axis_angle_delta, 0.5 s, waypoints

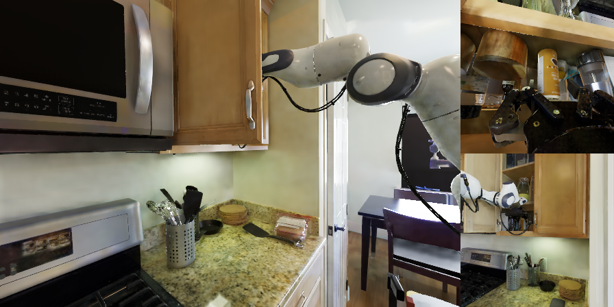R 845 56 596, 73 14 -67, -20 98 -1, 73. Camera 165 602 491, 67 -74 -3, -74 -67 -2

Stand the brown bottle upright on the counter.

position: 1.0 -0.2 0.0; rotation: 0.82 0.48 -0.31 0.8; gripper: 7.2
